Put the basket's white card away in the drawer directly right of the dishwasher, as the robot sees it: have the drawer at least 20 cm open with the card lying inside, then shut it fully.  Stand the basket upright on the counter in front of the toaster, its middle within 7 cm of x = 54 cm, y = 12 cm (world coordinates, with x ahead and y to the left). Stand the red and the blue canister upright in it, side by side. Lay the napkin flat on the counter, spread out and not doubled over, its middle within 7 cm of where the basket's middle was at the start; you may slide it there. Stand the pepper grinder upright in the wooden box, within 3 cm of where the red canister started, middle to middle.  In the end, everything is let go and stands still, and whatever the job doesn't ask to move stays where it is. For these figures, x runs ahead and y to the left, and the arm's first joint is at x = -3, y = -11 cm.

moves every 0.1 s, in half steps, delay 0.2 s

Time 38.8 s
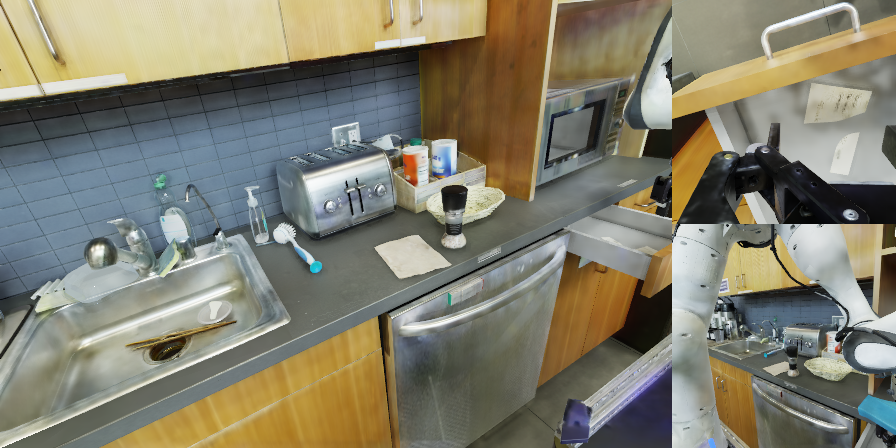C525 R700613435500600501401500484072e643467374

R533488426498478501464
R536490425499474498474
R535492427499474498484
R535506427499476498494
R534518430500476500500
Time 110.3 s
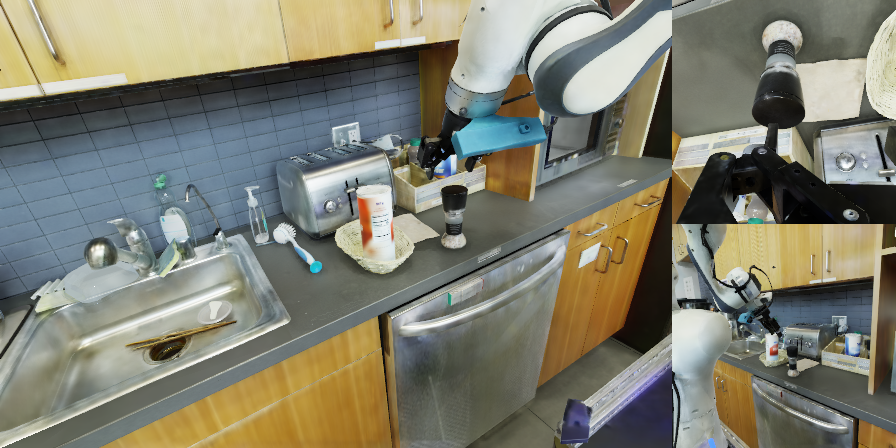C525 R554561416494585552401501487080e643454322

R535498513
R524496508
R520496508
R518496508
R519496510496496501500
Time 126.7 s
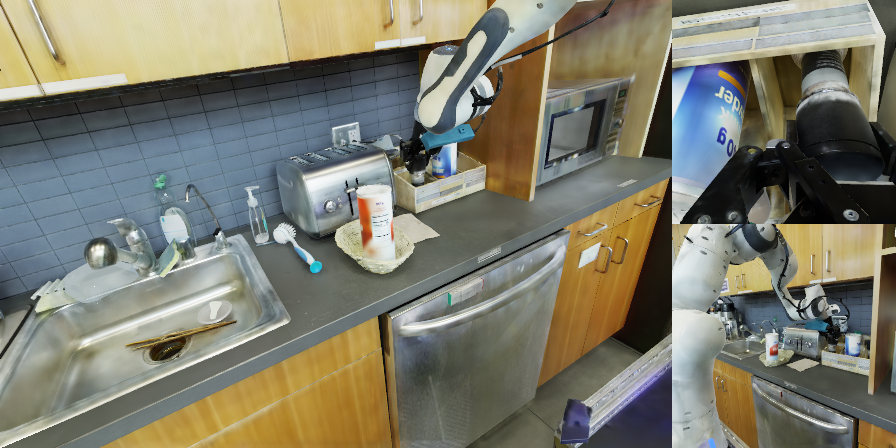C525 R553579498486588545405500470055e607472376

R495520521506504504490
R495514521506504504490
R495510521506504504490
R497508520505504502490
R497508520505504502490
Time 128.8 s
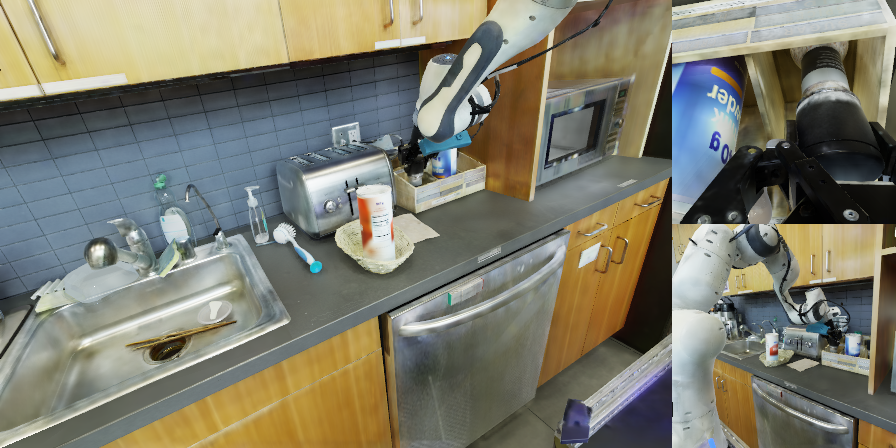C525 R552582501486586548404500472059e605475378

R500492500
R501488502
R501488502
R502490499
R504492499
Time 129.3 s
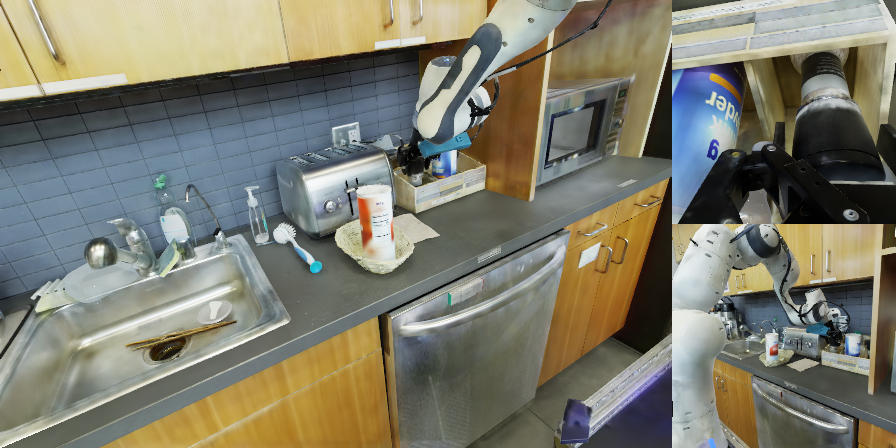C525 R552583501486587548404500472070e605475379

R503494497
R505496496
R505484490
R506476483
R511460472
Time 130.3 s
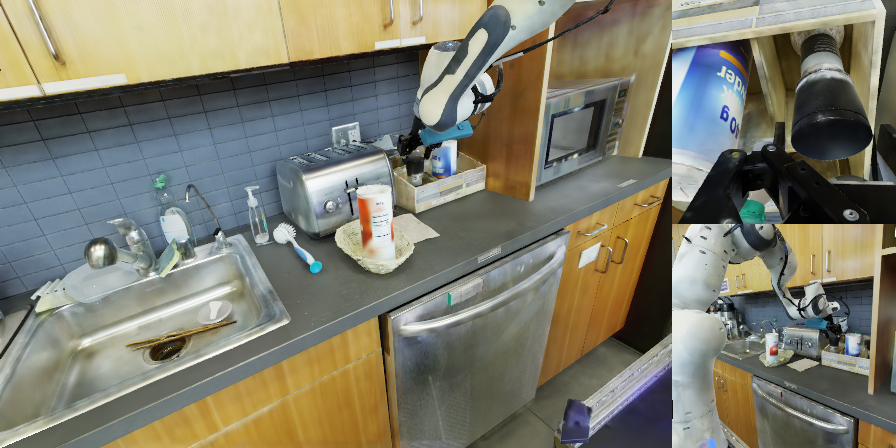C525 R553573499486586549404500472070e608471374

R512452417490496497500
R506474419488496496500
R494508415485492495460
R483532413480490492460
R473550410478488491460
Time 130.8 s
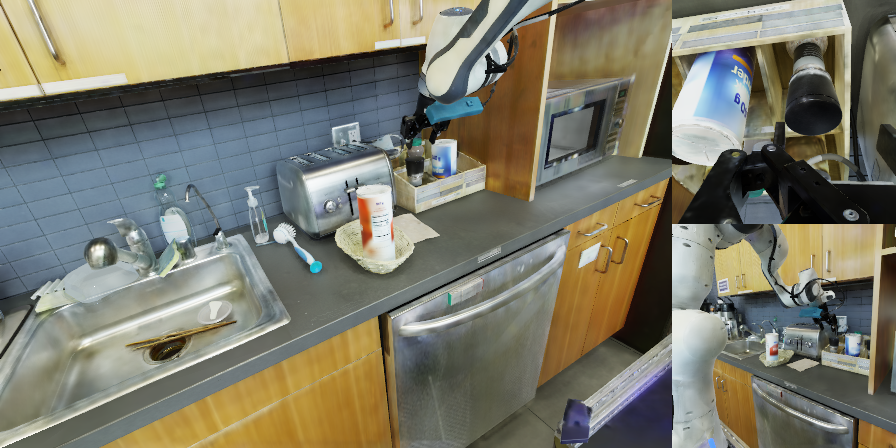C525 R555561488486588545404500471069e614463364

R467558410476486492464
R466556414476486494474
R465558417476484494484
R466558419476484494494
R466556425477486496500
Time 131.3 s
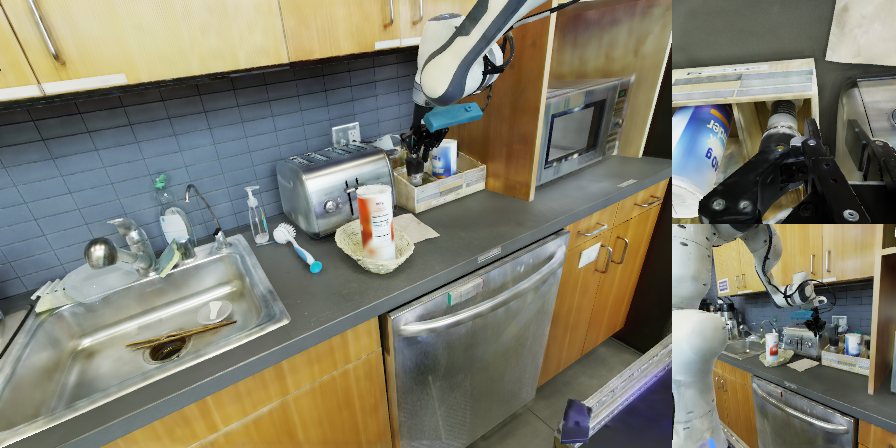C525 R551569474490594533406502466023e613462361

R471544445482488498500
R473542455485490499500
R475538462485490499500
R475538462485490499500
R475534467487490500500
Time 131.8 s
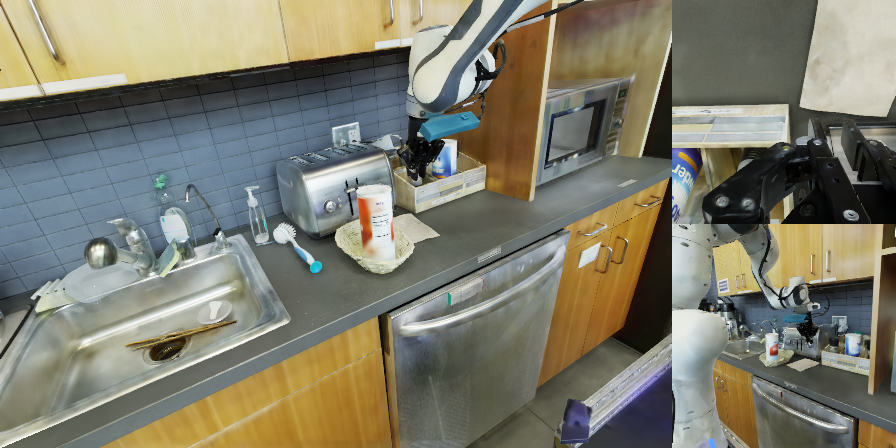C525 R547576463493597522408503461020e612462361

R475530473488492502500
R478524480491492503500
R479522482492494503500
R479520482492494501500
R478522480492494501500
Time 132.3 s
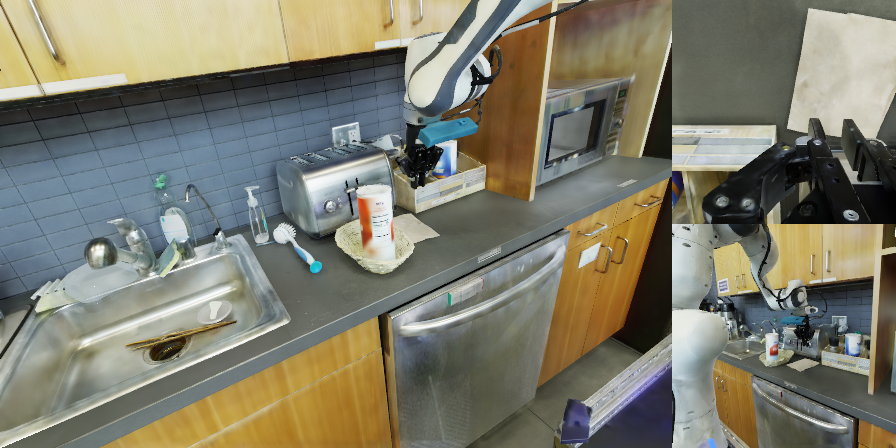C525 R546580459495598517409502459020e611463361

R477522479490492502500
R477520483492494503500
R479518489492494503500
R480514492495494504500
R483512494495496504500
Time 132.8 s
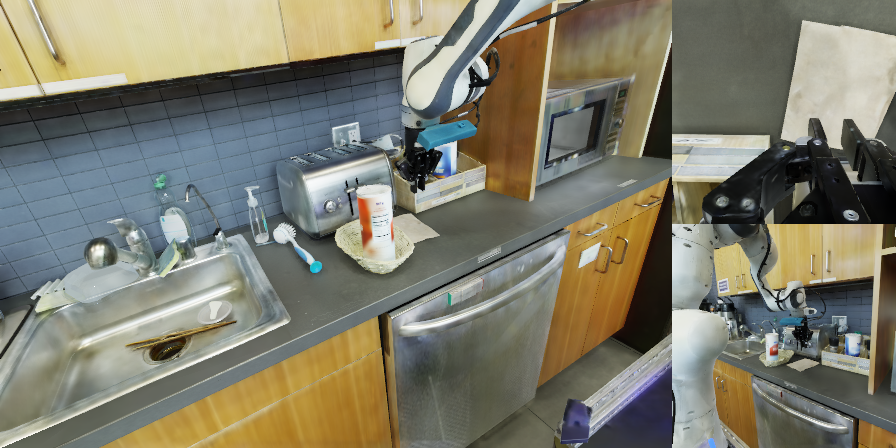C525 R545582456496599515410502457020e610463362

R482510496495496504500
R482510496495496504500
R484510497495496504500
R490508502
R495504504
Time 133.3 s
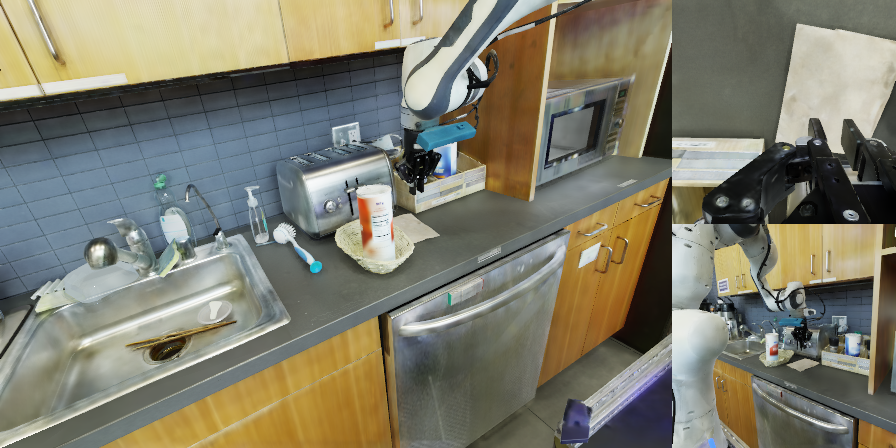C525 R544583455495599513410501456020e609463362

R499500504
hold
hold
hold
hold
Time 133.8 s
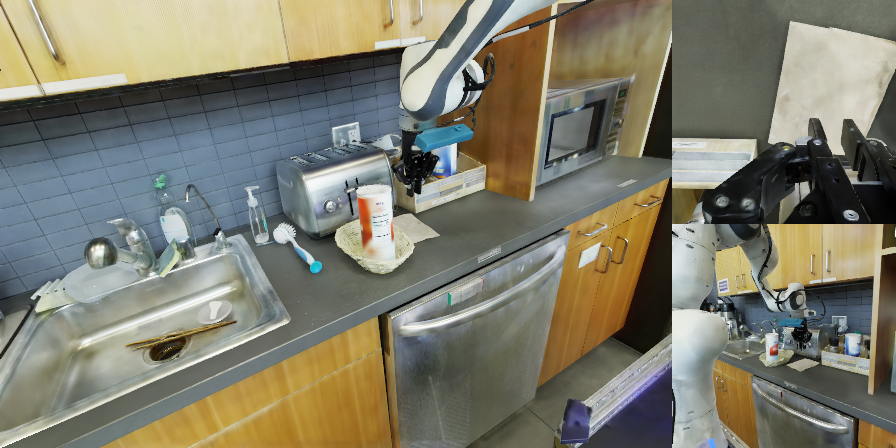C525 R542584455494599512411500455020e609464363

hold
hold
hold
hold
R499512498
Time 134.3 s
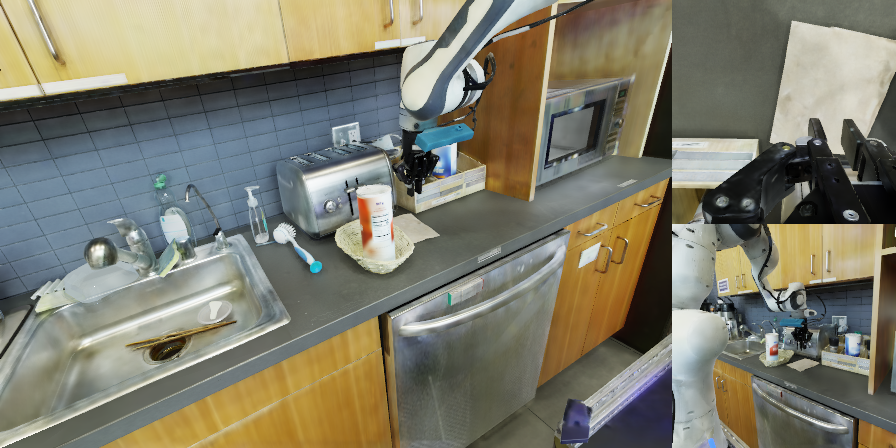C525 R543584455494599512411499455020e609464363

R499526498497502497500
R495552498494504496500
R493576498490504495500
R488594502487506494500
R486604507487508494500
R484588510490508495500
R485580512492508495500
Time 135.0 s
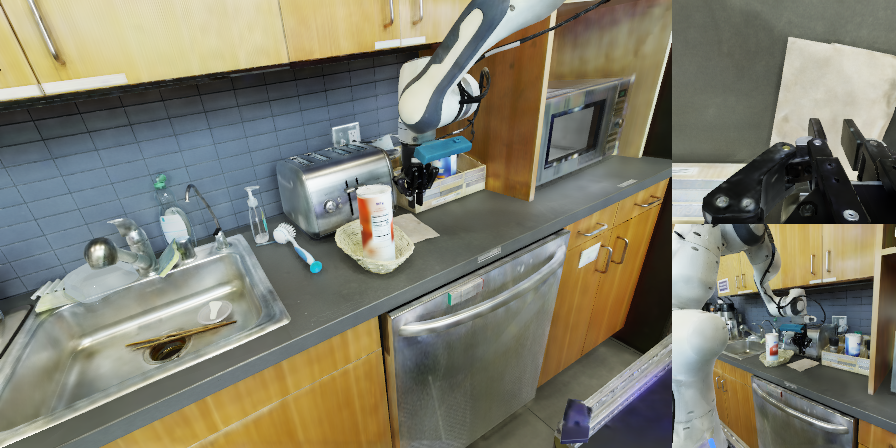C525 R543594453496600506410499456020e605468367

R485572512492508495500
R487558511494508496500
R489546510497506497500
R490536508497506499500
R492528507
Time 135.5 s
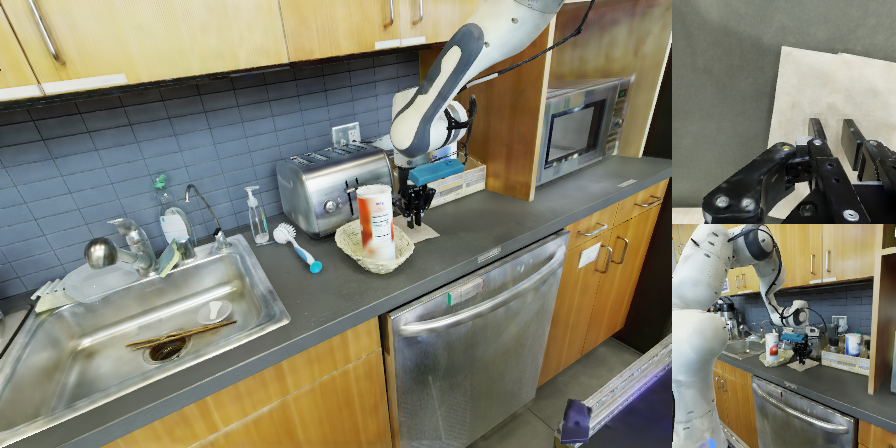C525 R542608454499600500409499458020e600475374

R494524507
R496524506
R496530506
R496536506
R496536506
R496536506
R496536506
R496536506
R505536496
R512536485
R523536470
R533536456
R550536443
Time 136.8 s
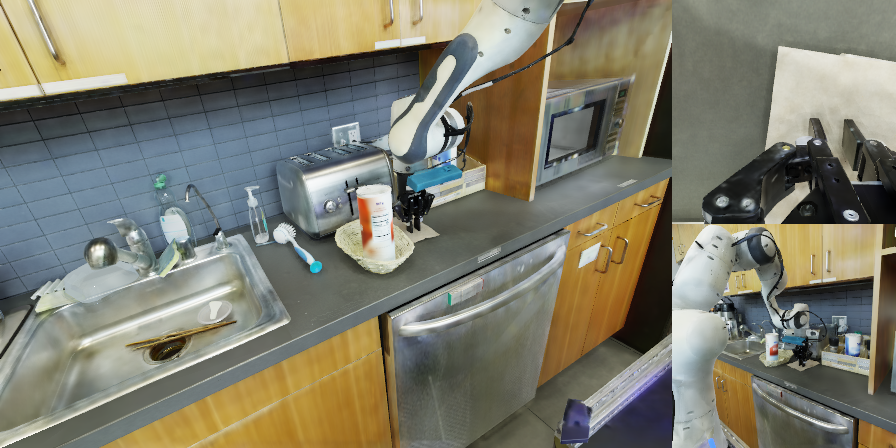C525 R541611454499600499409499459020e598477376

R567536433
R589536435496504495500
R609536443495504493500
R623536463495502493500
R633536485496502495500
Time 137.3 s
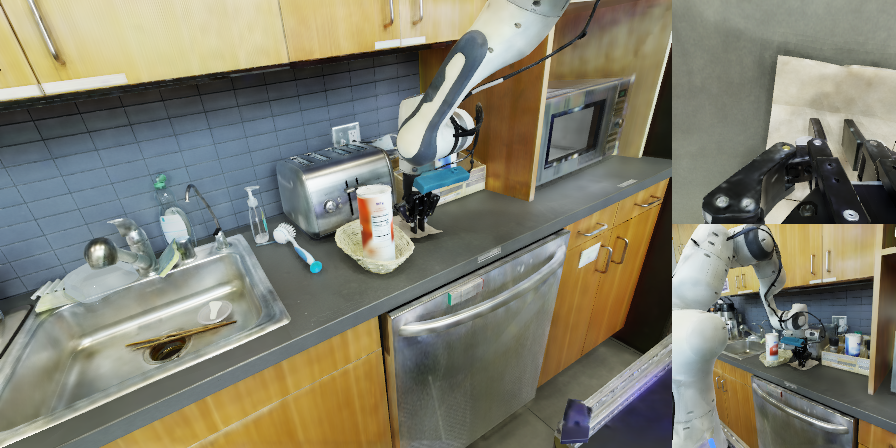C525 R544611451497600502409498459020e601474374

R616536491496502495500
R618536503
R619536512
R603536509
R612536514
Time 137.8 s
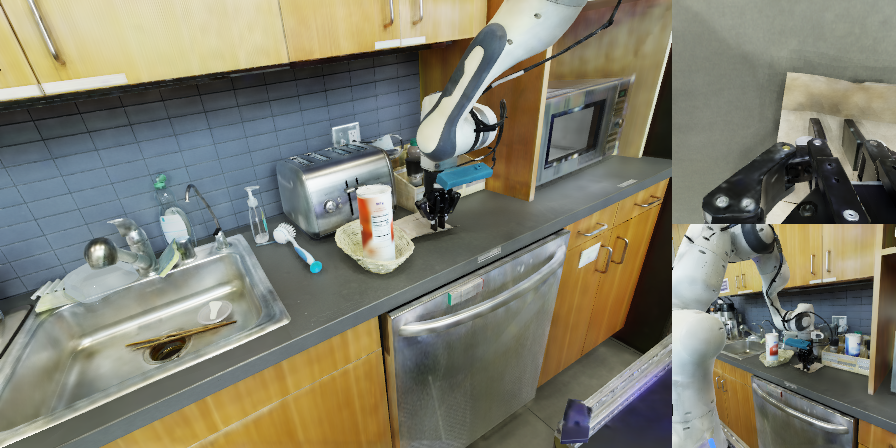C525 R558611452497600500408498460020e606471374

R618536519
R607536514
R616536519
R621536522500500494500
R605536515500500494500
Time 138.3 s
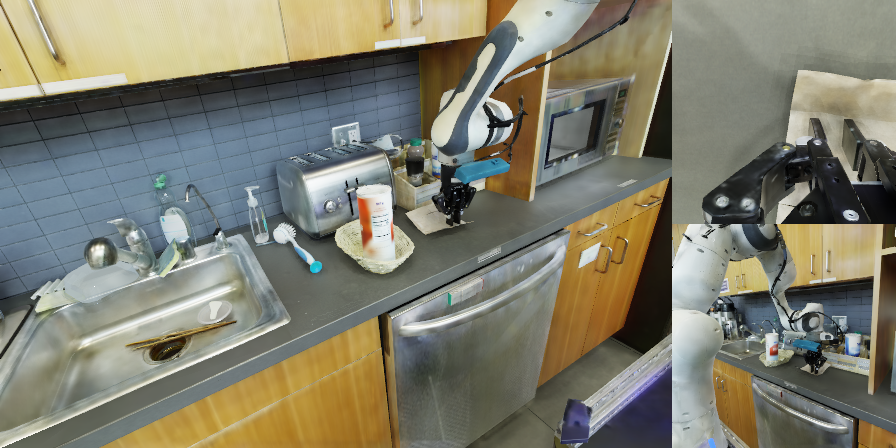C525 R571611458497600500408497460020e611471376

R601536514500500494500
R593536511
R584534510
R579534507
R570532504
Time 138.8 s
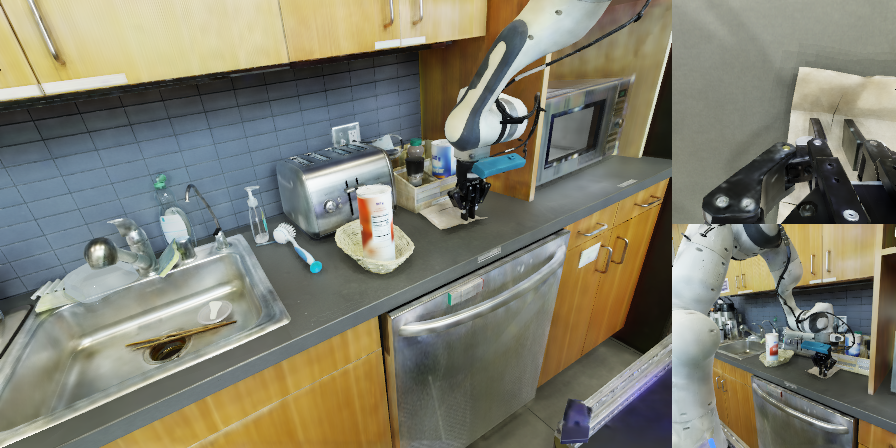C525 R582611463497600500408497460020e614471377

R560528501
R547508495
R538488493
R528452490
R521416488
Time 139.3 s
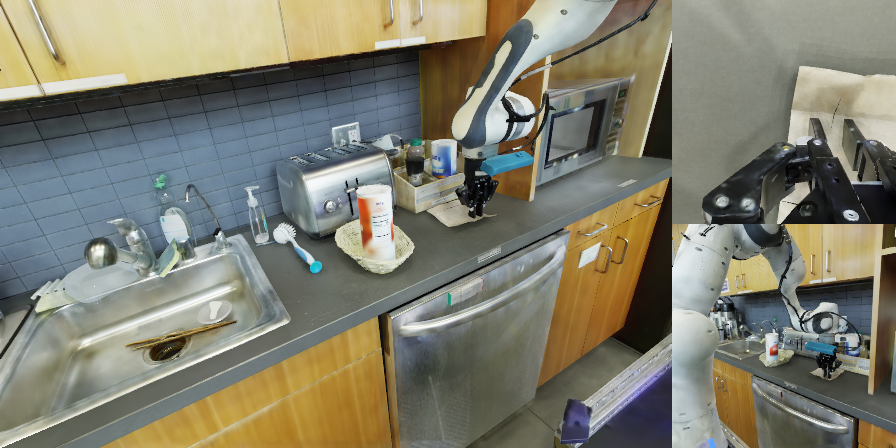C525 R588611464498600500408498460020e616470377

R511378500508498499500
R505354513516498503500
R506356534528496507540
R511368547536496510540
R512384557543496514540
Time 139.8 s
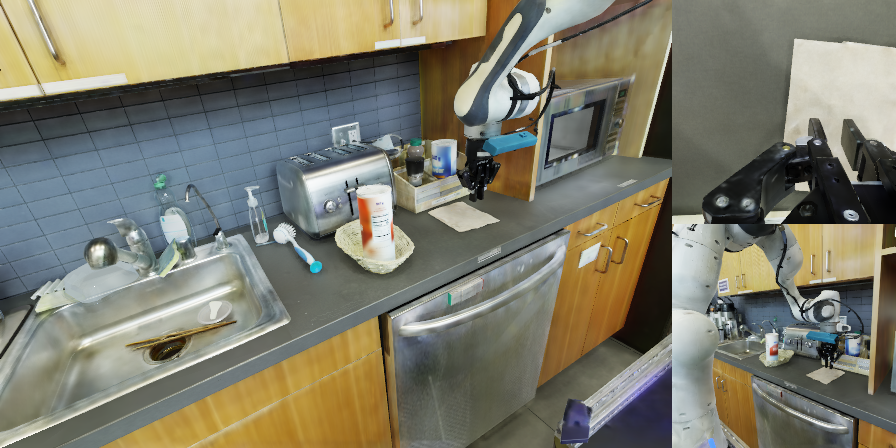C525 R588596467496600503408497460022e619465371

R513396565549496518540
R512402568550496520540
R512404568551496522535
R510412562546498520526
R507418553542498516516
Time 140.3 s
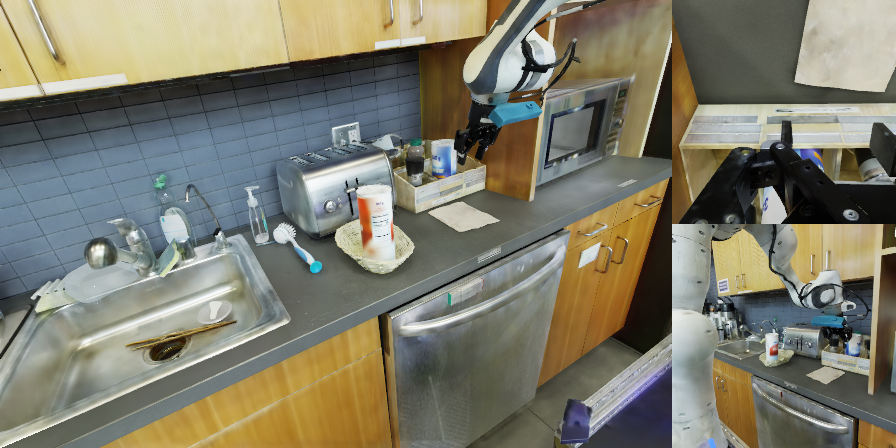C525 R588574482484594529410498457066e624460362

R506436538532498512507
R505450526526498507500
R507470512518500504500
R508482504511500500500
R508490499508502499500
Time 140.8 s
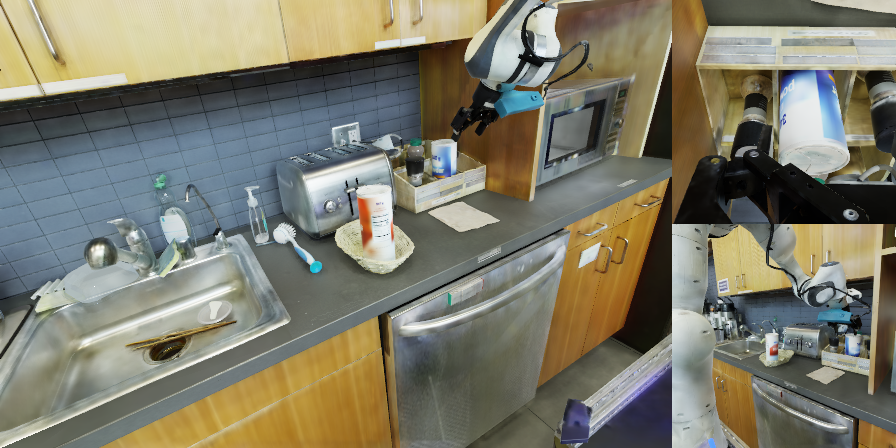C525 R587561492474584547411498455087e625459360

R509492497506502500500
R509492497506502500500
R509492495
R508494493
R505496492
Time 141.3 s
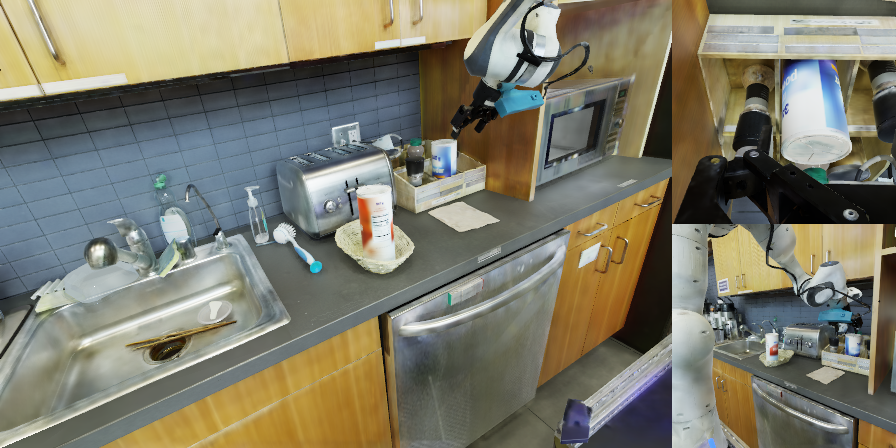C525 R588560493473583550411498455087e625459360

R504498492
R502498495
hold
hold
hold
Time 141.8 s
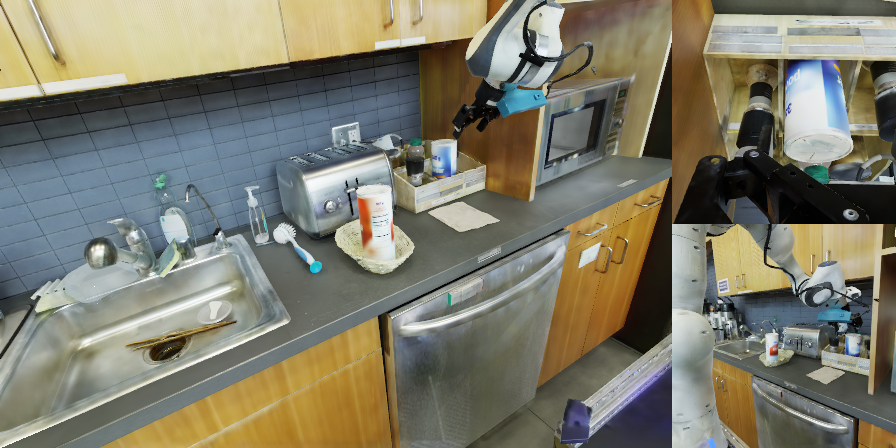C525 R589559492474582551410500455087e625458359

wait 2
R495510510
R490520519
R481538535
R472554551
R465564568
R463568580
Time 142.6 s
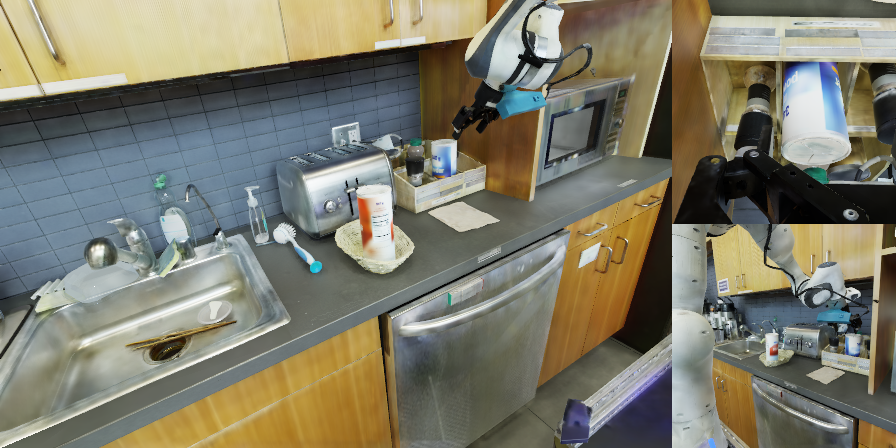C525 R588561492474582551411499455087e625459360

R470554570
R470546570
R472536568
R473526561
R474524556
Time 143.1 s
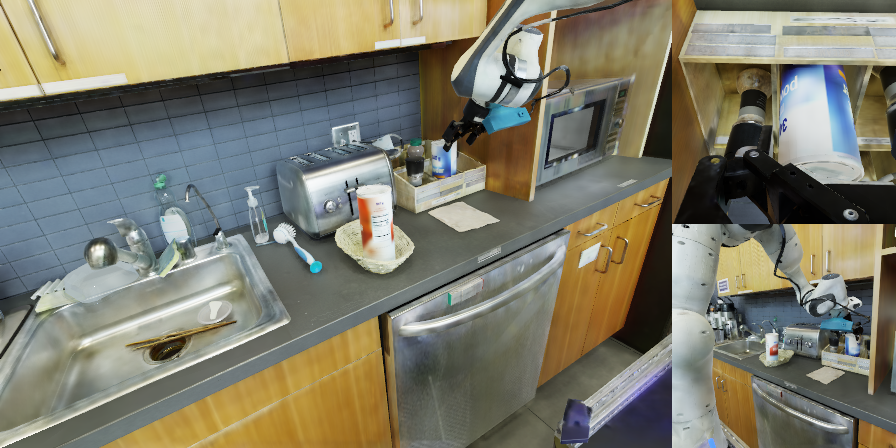C525 R583570500474582551411499455087e621464370

R474522552
R476522549
R478520544
R477518541
R478518538
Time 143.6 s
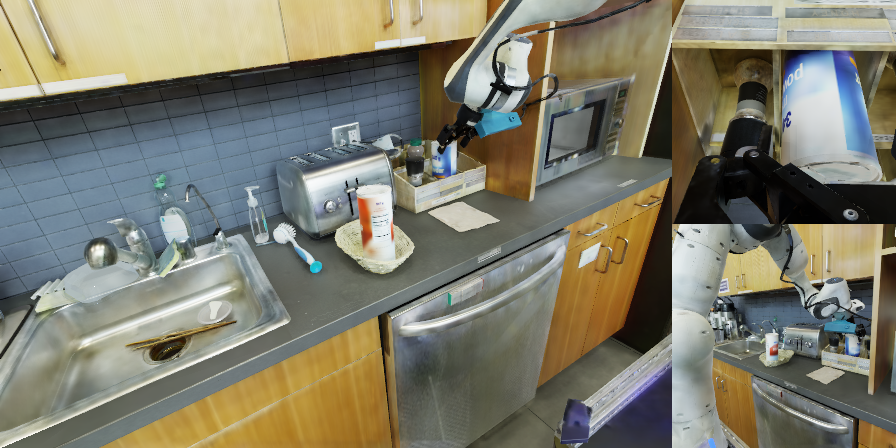C525 R581573506474582551411499455087e620468375

R477518536
R478518534
R481516528
R484514525
R486512520
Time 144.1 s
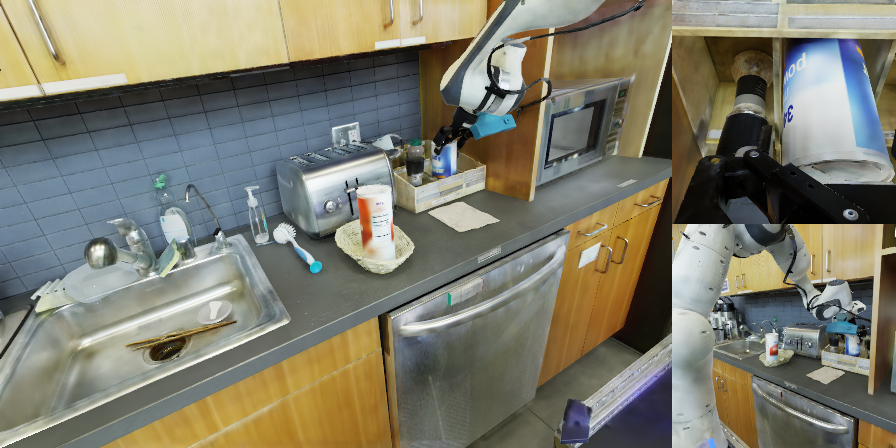C525 R579574510473581552411499455087e619470378

R487512517
R489512517
R488512515
R490512514
R495510510
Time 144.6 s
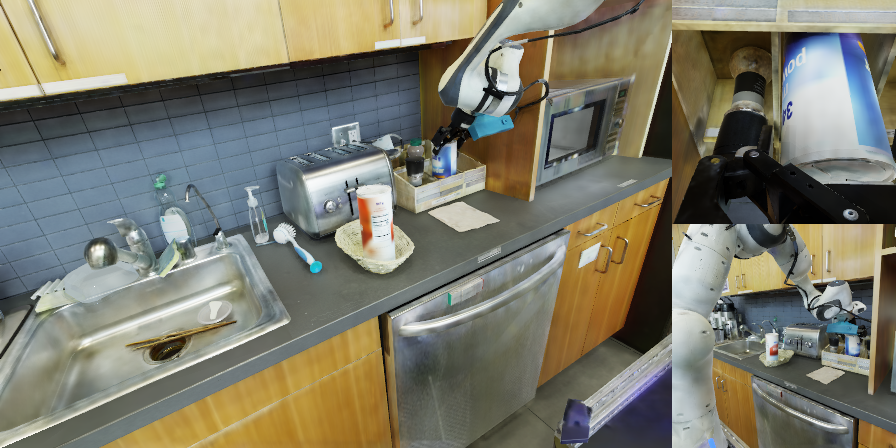C525 R578574511473581552411499455087e618471379

R500504506
hold
hold
R501496497
R501498496
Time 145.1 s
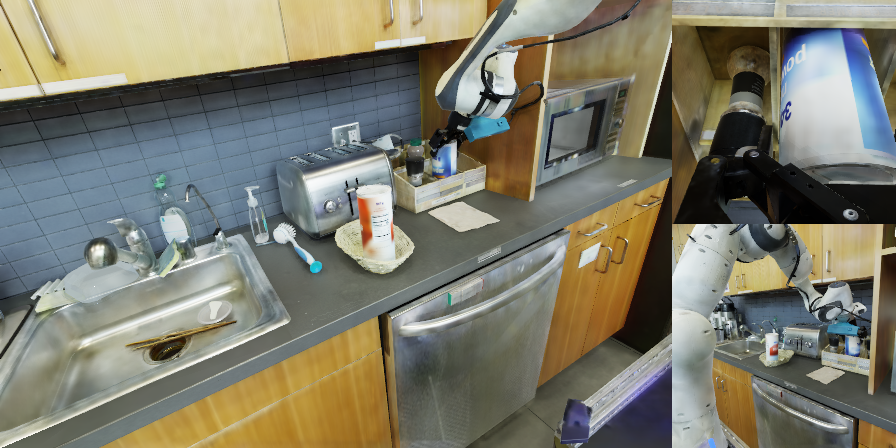C525 R577576513474582551410500456087e617473381

R500498494
R501498496
R501498496
R501498496
R501498496
R501498496
R501498496
R501498496
R501498496
R501498496
R501498496
R501500496
R501500496
R501500496
R501500496
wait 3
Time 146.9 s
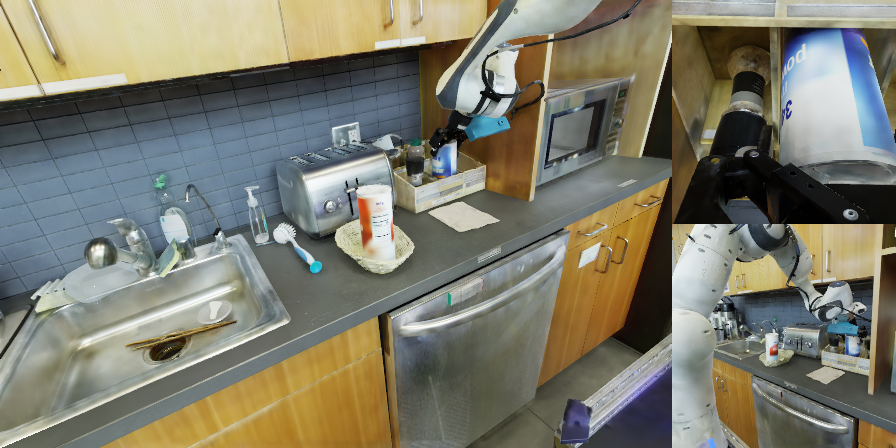C525 R577576512474582551410499455087e617473381

hold
hold
R498500501500500500460
R499500503500500500460
R499500503500500500460
R501500502500500500460
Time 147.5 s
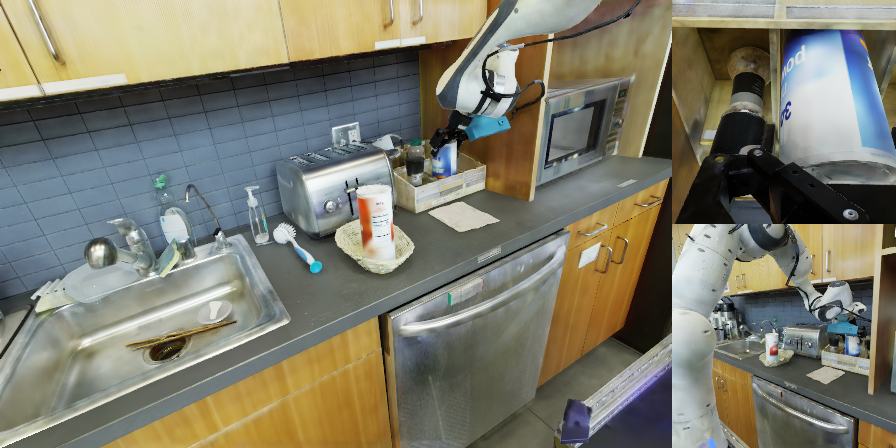C525 R578576512474582551410499455079e617473381

R501500502500500500460
R501500502500500500460
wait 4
R501486502
R501470502
R501440502
R501408504
